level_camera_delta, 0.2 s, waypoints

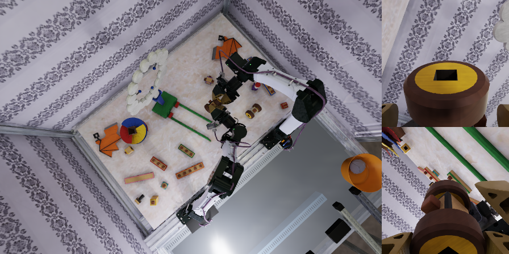R 123 797 218, -66 49 -57, 70 68 -22, 51. L 102 815 194, -70 -6 71, -30 -88 -36, 76. Camera 950, -1 99 11, 100 1 0

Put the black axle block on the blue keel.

R500500500500500500460 L502499503503503498501
